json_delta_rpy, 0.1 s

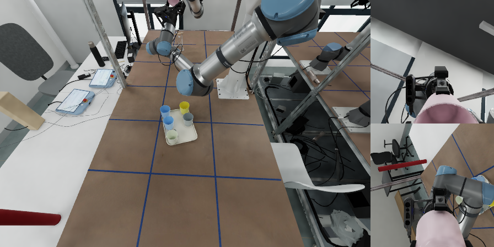R 468 -38 670, 18 83 -53, -41 -43 -81, 65. L 473 -9 651, -19 -82 53, -89 37 26, 87. Camera 377 1052 914, 3 -58 -82, -100 -4 -1

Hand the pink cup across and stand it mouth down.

{"right": {"position": {"x": 0.1, "y": -0.1, "z": 9.3}, "grip": 0.28}, "left": {"position": {"x": 1.5, "y": 7.2, "z": 5.0}, "grip": 1.00}}
